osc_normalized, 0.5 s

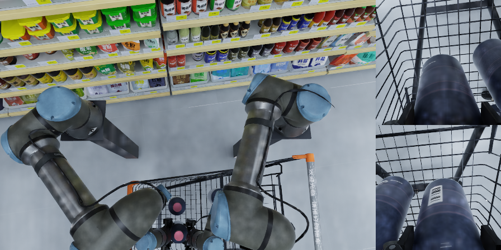R -477 9 -909, 0 35 -94, -100 7 2, 79. L -472 73 -907, -3 -27 -96, 100 -7 -1, 80. Camera -261 6 474, 23 -1 -97, -1 -100 1

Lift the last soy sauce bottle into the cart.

[0.003, 0.005, -0.100, 0.000, 0.009, 0.026, -0.78, -0.006, 0.001, -0.103, -0.004, 0.010, 0.031, -0.79]
